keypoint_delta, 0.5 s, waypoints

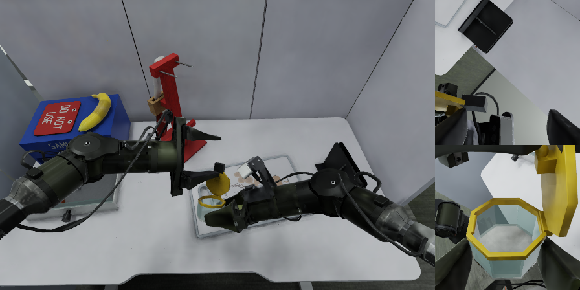R -10 459 195, -89 45 2, 34 65 68, 51. L -15 381 282, 91 34 26, 9 -74 66, 65. Camera 699, -1 78 63, 100 2 0

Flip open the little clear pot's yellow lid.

R500500500504507507497493493 L506508516501493501500503499
